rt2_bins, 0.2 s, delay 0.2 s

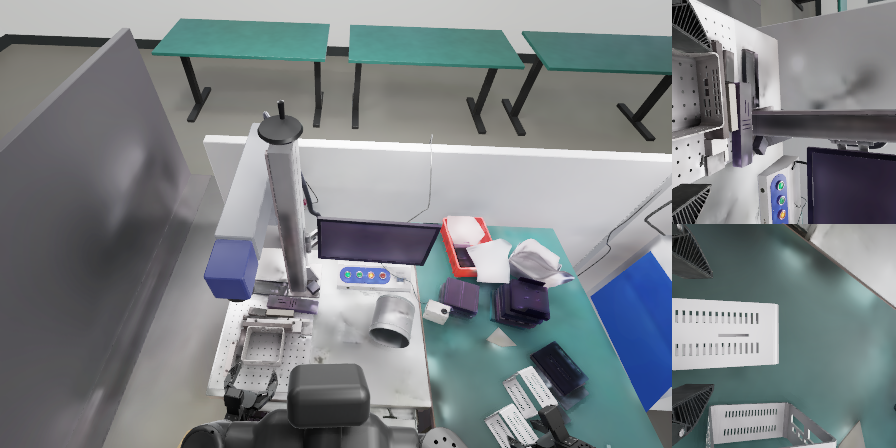R 124 -596 123, 42 23 -88, 47 -88 0, 92. L 261 226 191, 95 -12 -29, -13 -99 1, 108. Camera -72 -17 1323, 63 2 -77, 5 -100 2

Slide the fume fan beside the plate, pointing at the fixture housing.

0 146 148 147 133 119 144 51 128 128 128 128 128 128 0
